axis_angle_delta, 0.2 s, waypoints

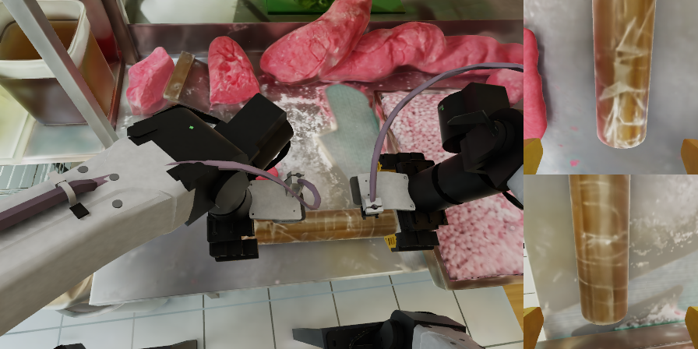R 210 -243 117, 14 17 -98, 99 -3 14, 94. L 217 -1 116, 13 -16 -98, -99 1 -13, 88. Camera 58 5 561, 45 -9 -89, -10 -99 5

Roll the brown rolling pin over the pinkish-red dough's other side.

right position: 0.4 -0.1 -0.5; rotation: -0.09 -0.99 0.11 1.2; gripper: 9.4
left position: 0.3 -0.4 -0.4; rotation: -0.59 -0.80 -0.07 1.2; gripper: 9.0
